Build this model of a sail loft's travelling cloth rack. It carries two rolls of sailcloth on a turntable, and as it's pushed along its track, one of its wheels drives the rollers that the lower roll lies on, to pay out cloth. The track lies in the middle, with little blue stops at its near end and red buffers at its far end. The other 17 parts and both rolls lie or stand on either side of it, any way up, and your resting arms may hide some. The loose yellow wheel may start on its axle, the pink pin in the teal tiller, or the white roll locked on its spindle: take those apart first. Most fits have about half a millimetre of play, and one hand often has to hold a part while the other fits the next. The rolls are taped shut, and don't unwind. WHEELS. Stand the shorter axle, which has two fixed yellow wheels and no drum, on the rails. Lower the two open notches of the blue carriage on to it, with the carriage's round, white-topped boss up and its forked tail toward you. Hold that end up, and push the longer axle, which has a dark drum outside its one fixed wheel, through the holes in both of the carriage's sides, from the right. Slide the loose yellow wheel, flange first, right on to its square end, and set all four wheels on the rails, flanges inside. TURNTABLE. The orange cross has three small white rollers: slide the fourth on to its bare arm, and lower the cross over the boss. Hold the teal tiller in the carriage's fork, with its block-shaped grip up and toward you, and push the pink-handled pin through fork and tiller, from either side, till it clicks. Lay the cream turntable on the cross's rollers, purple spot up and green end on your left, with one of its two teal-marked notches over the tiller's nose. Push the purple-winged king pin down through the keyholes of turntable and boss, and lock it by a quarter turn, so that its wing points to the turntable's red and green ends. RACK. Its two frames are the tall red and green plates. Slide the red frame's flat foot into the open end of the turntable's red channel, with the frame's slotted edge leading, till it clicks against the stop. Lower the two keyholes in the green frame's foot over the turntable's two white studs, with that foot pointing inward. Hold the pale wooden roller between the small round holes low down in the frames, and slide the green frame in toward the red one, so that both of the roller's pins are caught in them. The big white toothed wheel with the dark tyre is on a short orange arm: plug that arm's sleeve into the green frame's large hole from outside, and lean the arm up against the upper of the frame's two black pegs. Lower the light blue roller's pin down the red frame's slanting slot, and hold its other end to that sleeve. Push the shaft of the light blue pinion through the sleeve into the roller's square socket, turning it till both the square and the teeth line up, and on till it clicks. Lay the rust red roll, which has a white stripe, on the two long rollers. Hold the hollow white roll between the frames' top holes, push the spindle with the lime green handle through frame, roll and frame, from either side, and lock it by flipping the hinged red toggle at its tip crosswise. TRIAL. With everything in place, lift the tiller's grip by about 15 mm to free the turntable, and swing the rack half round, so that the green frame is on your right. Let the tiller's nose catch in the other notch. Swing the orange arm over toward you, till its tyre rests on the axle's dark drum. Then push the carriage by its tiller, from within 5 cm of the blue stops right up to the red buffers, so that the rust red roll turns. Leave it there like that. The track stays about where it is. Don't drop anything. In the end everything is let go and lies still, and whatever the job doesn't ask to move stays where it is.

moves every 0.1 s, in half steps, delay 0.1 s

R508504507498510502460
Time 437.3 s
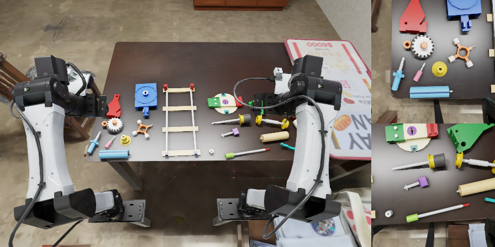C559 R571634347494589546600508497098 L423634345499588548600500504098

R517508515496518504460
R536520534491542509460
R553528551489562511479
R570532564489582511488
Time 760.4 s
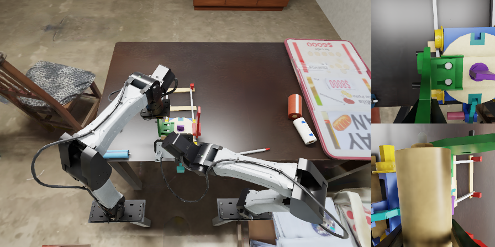C559 R493670333474572565502433575036 L476661356499596527600501500008

L502500500
L502500500
L500502498
L500502498
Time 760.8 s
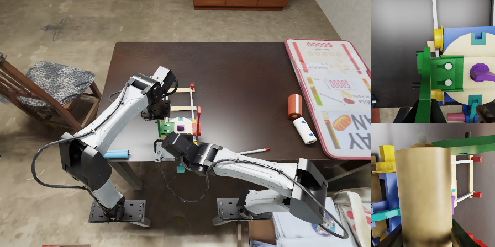C559 R493670333474572565502433575036 L476662356499596527600501500008

L500502498
hold
hold
hold
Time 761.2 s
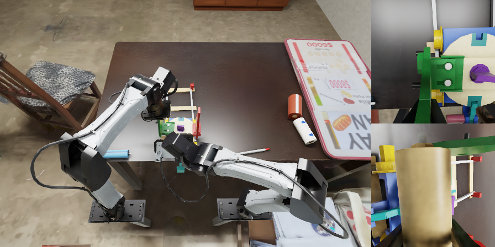C559 R493670333474572565502433575036 L476662356499596528600501500008

hold
hold
hold
hold
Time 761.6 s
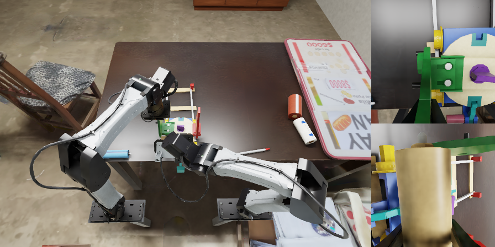C559 R493670333474572565502433575036 L476662356499596528600500501008

hold
R501506508 L496500500
R503514514500502500490 L492500503498504500493
R501522522 L490502503
R500528528500502500490 L490500503
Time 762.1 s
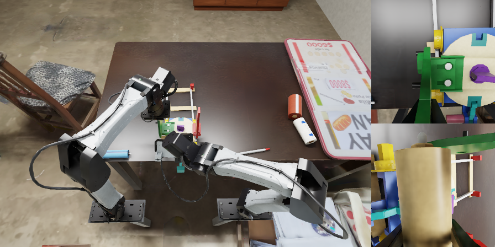C559 R494670335475571565503433574036 L476662356499596528600500501008

R496536528498502498490 L492500503498506500493
R494542528 L492502503
R491538521 L492502501
R491534517 L492502501
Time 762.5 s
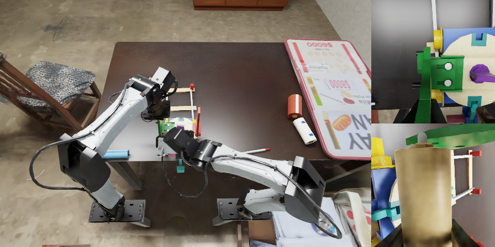C559 R494673339477572566504433574036 L476662356500596529600500500008

R491532515500498500490 L492502501
R493536516 L492502501
R495536516 L494502500
R495534516498500498490 L496500498
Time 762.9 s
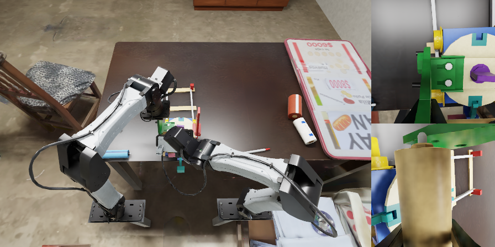C559 R494675341477571566505433574036 L475662356501596528600500499008

R493532516
R493532514
R493528510
R494524506
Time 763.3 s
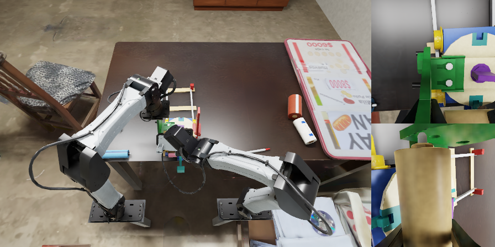C559 R494676342477571566505433574036 L475662356501596528600500498008

R494524504
R496524502
R496524502
R498522502
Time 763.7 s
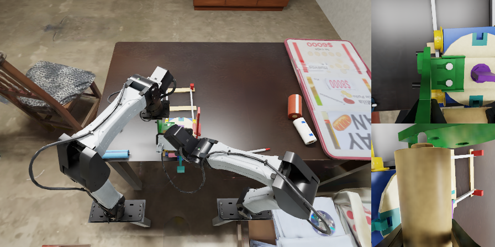C559 R494677343477572566505433574036 L475662356501596528600500498008

R498512502
R498504502
hold
hold
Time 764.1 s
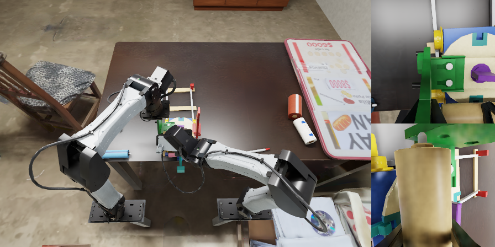C559 R493679343477572566504433575036 L475662356501596528600500498008

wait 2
R502504504
R501506510500502500490
R501508514
R499506516500504500490
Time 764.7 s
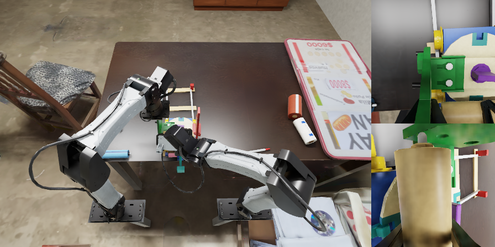C559 R493680344478572565505434575036 L475662356501596528600500498008

R499502518
R497500520
R497494516
R497490518
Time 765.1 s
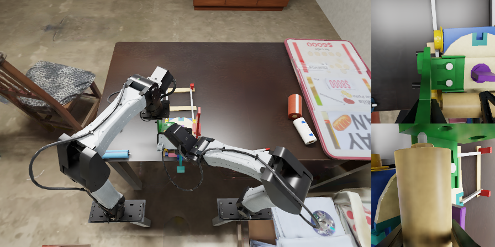C559 R494682346478573565505434575036 L475662356501596528600500498008

R497490520
R497490520
R497488520
R497488522
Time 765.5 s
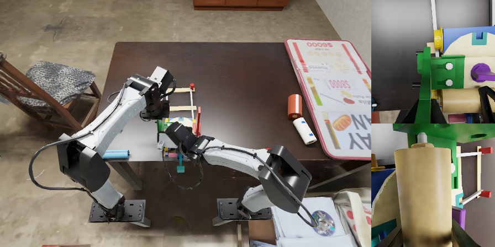C559 R494682347478573565505435575036 L475662356501596528600500498008

R497488522
R497488520
R497488518
R497488516
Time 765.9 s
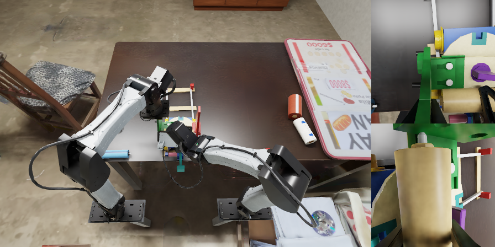C559 R494682348477573565505435575036 L475662356501596529600500498008

R497488516
R499490514 L502502496
R499490508 L502502496
R498492502 L502502496
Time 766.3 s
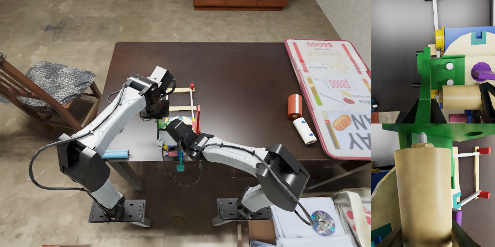C559 R494682350478573565506434575036 L475662357500596529600500499008

R500492502 L502502496
R500494500 L502502496
R500494500 L502502496
R500494498
R500496498
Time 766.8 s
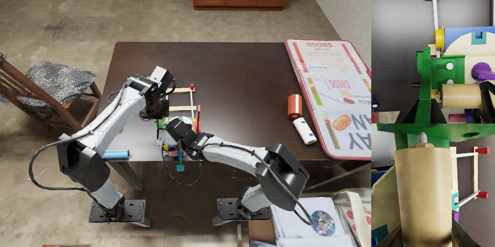C559 R493681350478572566506434575036 L475662357500596529600500499008

hold
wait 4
R502498498
R502496498
R502494500500498500490
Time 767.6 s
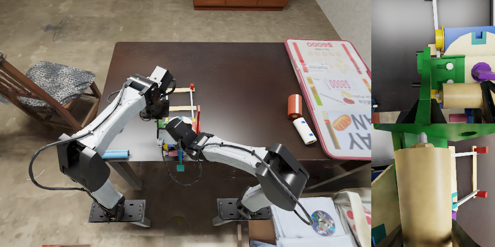C559 R494681350479572566506434575036 L475662357500596529600500499008

R502492502502496500490
R500492504502492502490
R498492504504488502490
R498492504504490504490
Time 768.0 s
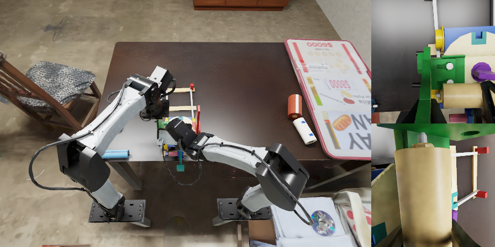C559 R494682351479572566503433575036 L475662357500596529600500499008

R496492502502492506490
R496492500502494506490
R496494500503494508490
R496494500501494508490
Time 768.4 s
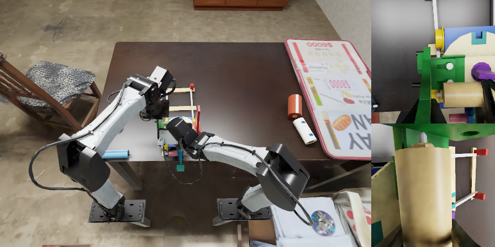C559 R494681351478572566501433574036 L475662357500596529600500499008

R496496498500496506490
R496502496
R498506494
R500506496
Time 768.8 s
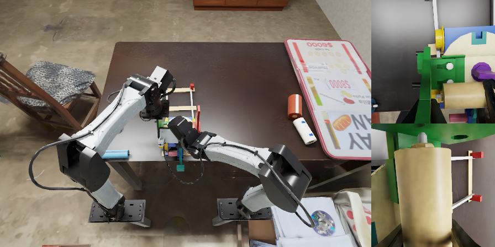C559 R494680352475571566502432573036 L475662357500596529600500499008

R500504496
hold
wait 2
R502500502502500502490
R504502502
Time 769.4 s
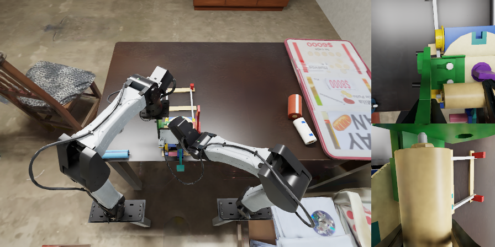C559 R494680351475571566502432574036 L475662356500596529600500499008

R506502502
R506500502
R508498503
R510498503
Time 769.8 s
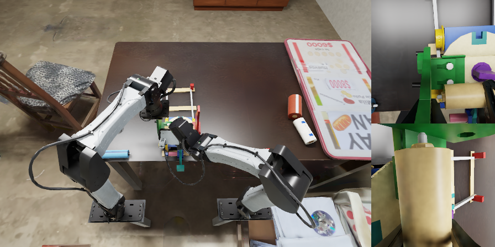C559 R494681351474571566502432573036 L475662356500596529600500499008

R508498503
R506500504
R506502502
R506502502
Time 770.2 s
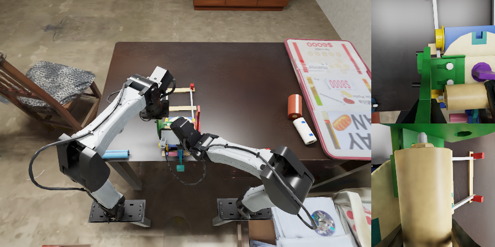C559 R495680351474570566502432573036 L475662356500596529600500499008

R506502504
R504502502
R504502502
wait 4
R500502498502500500490 L506500502
L510498501502498498493
L512498501
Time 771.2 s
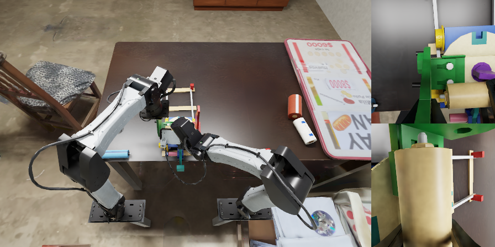C559 R495681351474570566502432573036 L475662356500596529600500499008

L514498503500496496493
L518498503500496494493
L522498503500496494493
L526496502500496494493
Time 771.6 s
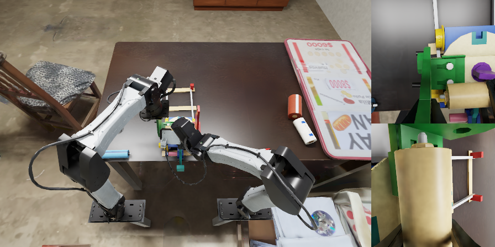C559 R495680351474570567502431573036 L475662356500596528600500500008

L530496504500496494493
L534496504
L538496506
L543496509502500494493
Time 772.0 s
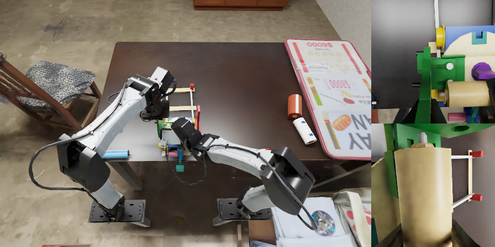C559 R495681351474570567502431573036 L475662355499596528600501502008

L545496511502502494493
L547498511501502492493
L551498511501502490493
L549498511501502490493
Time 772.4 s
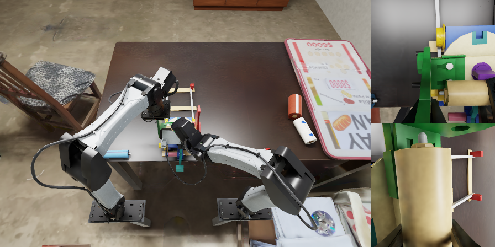C559 R495681351474570567502431573036 L475662355497596528600503502008

L549498511501502488493
L547498511501502488493
L547498511501502488493
L547498513501502488493
L547498513501502488493
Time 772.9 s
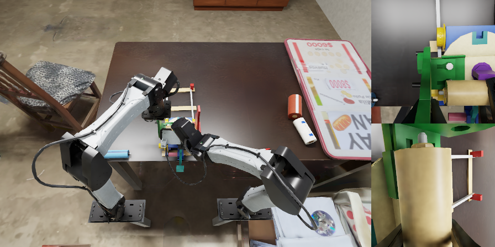C559 R495681351474570567502431573036 L476662355496596527600504502008

L545500511503502486493
L539500508503504486493
L533500508501504486493
L531500508501504486493
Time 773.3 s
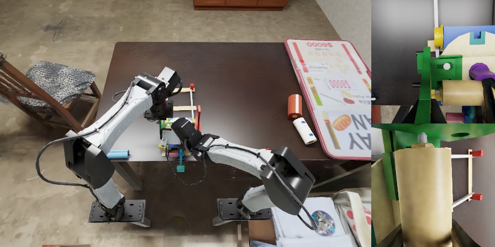C559 R496681351474570567502431573036 L477662355495596527600504503008

L529500508501504488493
L525500508503504488494
L523500509503504490494
L523500509503502490494
L523500509503504490494
L523500509503502490494
L521500509503502490494
L521500509503502490494
L521500509503504490494
L521500509503504490494
L521500509503502490494
L520500507501502490494
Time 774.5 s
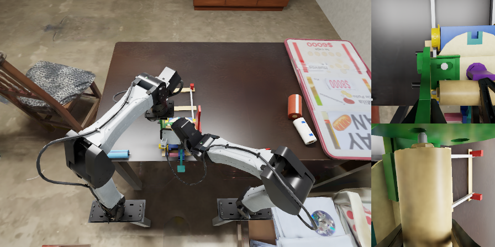C559 R496681351475570567503431573036 L478662355497596527600503503008

L518498507501502492494
L518498507503502492494
R496500498 L518498507503502492494
R496500498 L516498507501502492494
R496500498 L516498507501502492494
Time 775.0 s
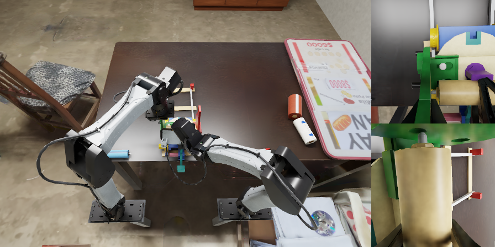C559 R496681351475570567503431572036 L479662355497596527600502502008

R496500498 L516498507503502492494
R496500500 L516498507503502492494
R496500500 L516498507503502492494
R496498498 L516498507501502492494
R496498500 L514498507503502492494
R496500500 L516498507501502492494
R496498500 L516498507501502492494
R496500500 L516498507503502492494
R498500500 L508498505502502496494
R502498500502496502490 L504498504502500498494
L502500502
R502498498502494502490
R502498496502490502490
R502498496500490502490
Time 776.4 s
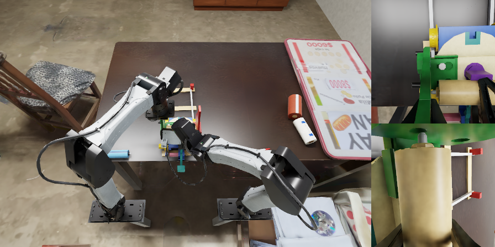C559 R496681351475569568502430572036 L479662356497596527600502502008

R500498494500492502490
R500500496500494502490
hold
hold
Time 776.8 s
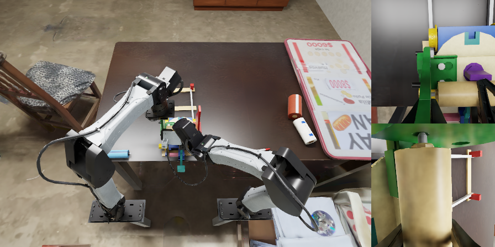C559 R496681351473569567501430572036 L479662356498596527600501502008

hold
L494498500
L494498500
L494498500
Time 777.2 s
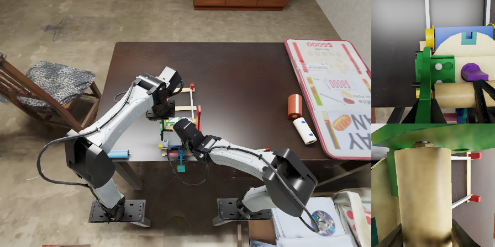C559 R496681351472568567501430571036 L480662356499596527600500503008

L494498500
L494498500
L494498500
R500500498498500500525 L494498500500500504536
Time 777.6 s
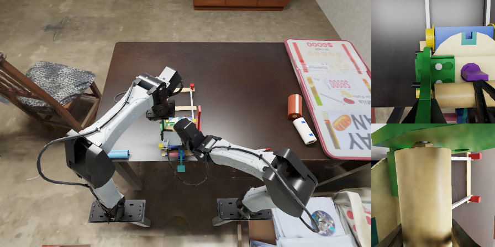C559 R496681351472568567501430572036 L480662356499596527600500503008

R500500498500500500525 L494498500500500504536
R502500498500500498522 L484498503503498508524
R510500501 L460500509503494518500
R512500503502504496500 L460500509503494518500
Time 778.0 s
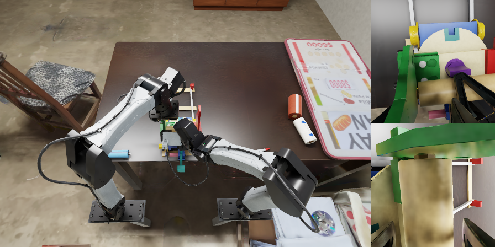C559 R495681350469569565500431572059 L485662355506596526600494499042

R512500503502506496500 L460500509503494516500
R510500501502504496500 L462500506503494516500
R510500501 L466500506503494516500
R510500501 L468500504503494514500
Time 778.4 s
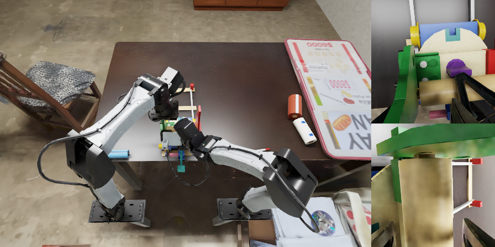C559 R495680350469569566500431572059 L484662355505596526600495499042

R508502501 L474500504503496512500
R509494491 L480486497501496508500
R509486481500504496500 L487472491500496506500
R514476469 L493454486
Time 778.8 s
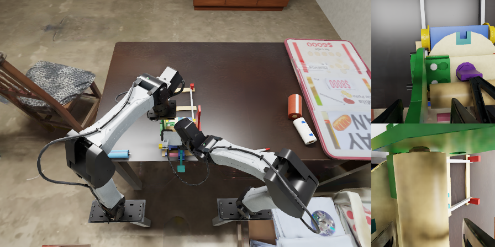C559 R496679350470568567501430571059 L481662355500597526600500501042

R515472459 L499440490
R517466453490502501500 L500438496506500496500
R521464451482504503500 L498444502506502494500
R526450436468504508500 L497450512507506492500
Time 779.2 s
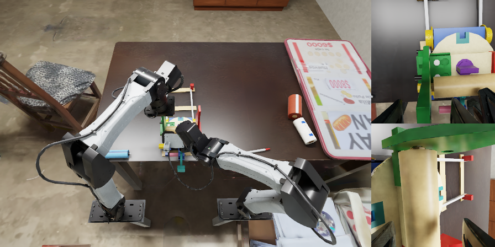C559 R499673344470568567501430571059 L480653355500596529600499501042

R525430424459504515500 L498448524513510489500
R536412400451504521500 L498444532517514485500
R548414379443504522500 L502438536521518483500
R566434366437504518500 L499412548531526478500
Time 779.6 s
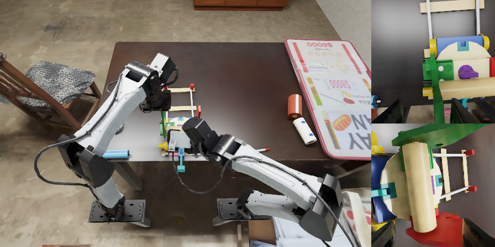C559 R504658334465573559510440580059 L476648359502594534600499498042

R575450363433506514500 L498388558543532475500
R574480403433514516500 L483378571551538483500
R569498443433522518500 L473378574556544492500
R565516508438532526500 L449420573543546513500
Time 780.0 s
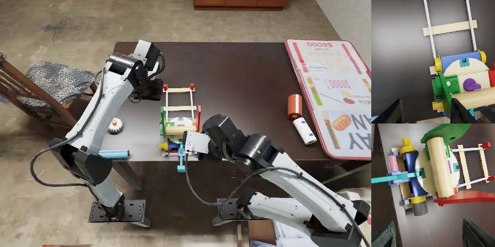C559 R517649322462582543522462590059 L469638368509589545599497486042

R551516545446532538500 L428462571530548534500
R551506573459532549500 L410506564513550549500
R551494583474526556500 L396540565500550560500
R560482584490522561500 L384562560488550565500
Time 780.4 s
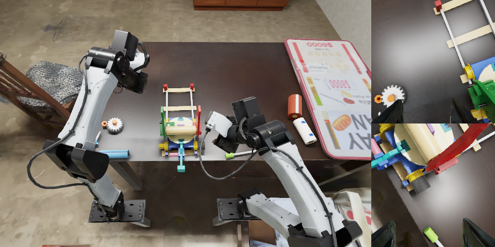C559 R533655334461585536554489584059 L454639375500588547593517467042

R568466586506520564500 L373570550478552570500
R561460572516514557500 L368572533470554566500
R552462559519508549500 L363574521462556565500
R527464540518500537500 L360578505452556559500
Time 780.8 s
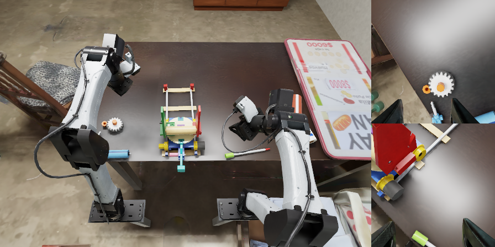C559 R550653345452574547572502570059 L432651380480592535573537443042

R512468529516494531500 L359578493445558556500
R495474520514490523500 L360580477435560548500
R487480515509490517500 L361580465429562543500
R483482511507490514500 L394576465430560537500
